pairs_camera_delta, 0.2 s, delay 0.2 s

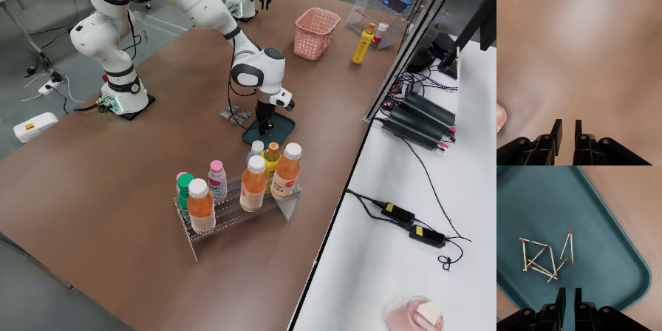R 58 -148 1156, -8 61 79, 38 75 -54, 13. L 79 -761 1298, -6 65 76, -99 6 -14, 18. Camera 884, 6 -59 -81

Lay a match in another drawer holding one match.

R: position x=+14 y=+7 z=+13 rotation rx=+2.0 ry=+0.3 rz=-1.5 grip=+1 | L: position x=+0 y=+0 z=+0 grip=-1
